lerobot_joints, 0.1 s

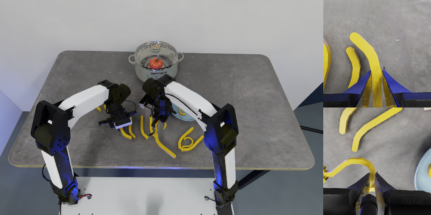R joints 41 112 101 -78 2 -17, 293 -62 113, -1 -2 -100, 86 -50 0, 6. L joints -28 108 82 -71 7 130, 274 128 66, -19 -6 -98, -38 92 2, 12. Camera -151 -42 852, 57 -1 -82, 0 -100 2
{"right_j1.pos": 40.6, "right_j2.pos": 112.1, "right_j3.pos": 101.0, "right_j4.pos": -77.8, "right_j5.pos": 2.3, "right_j6.pos": -17.3, "right_grip.pos": 6, "left_j1.pos": -28.4, "left_j2.pos": 107.7, "left_j3.pos": 82.4, "left_j4.pos": -71.1, "left_j5.pos": 7.2, "left_j6.pos": 129.6, "left_grip.pos": 14}

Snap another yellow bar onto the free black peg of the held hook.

{"right_j1.pos": 40.6, "right_j2.pos": 112.1, "right_j3.pos": 101.0, "right_j4.pos": -77.8, "right_j5.pos": 2.3, "right_j6.pos": -17.3, "right_grip.pos": 0, "left_j1.pos": -32.7, "left_j2.pos": 97.1, "left_j3.pos": 73.7, "left_j4.pos": -65.7, "left_j5.pos": 11.0, "left_j6.pos": 99.6, "left_grip.pos": 0}
